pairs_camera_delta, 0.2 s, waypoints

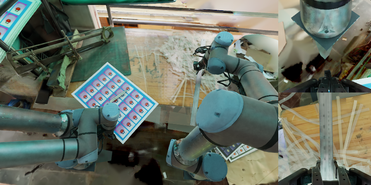R 389 -126 987, 0 39 92, -96 -26 11, 31. L -189 245 911, -22 54 81, -62 -72 31, 0. Camera 965, 1 -38 -92

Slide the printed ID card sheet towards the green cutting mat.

R: position x=+0 y=+0 z=+0 grip=-30 | L: position x=+0 y=+4 z=+9 rotation rx=+0.1 ry=+0.0 rz=+0.0
